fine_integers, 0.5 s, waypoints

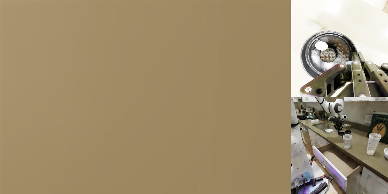R 501 162 301, -6 0 -100, -40 92 3, 4. Camera -300 -953 882, 49 75 -44, 84 -55 0
50076,16183,30115,6340,-30156,-239,438

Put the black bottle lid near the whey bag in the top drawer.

42022,14452,30569,6029,-30425,-96,0
